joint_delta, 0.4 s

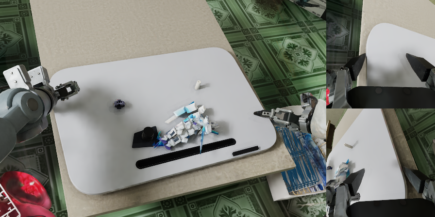R joints 4 18 -76 89 119 -13 -10, 528 -297 42, 56 50 -66, 3 -81 -59, 84. L joints 23 -33 31 -86 -109 16 -22, 628 272 35, 68 -25 -69, 14 -88 46, 84. Camera -2 208 873, 55 -20 -81, -12 -98 16

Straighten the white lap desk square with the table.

R507490504495497485491499 L498513495496494509504499
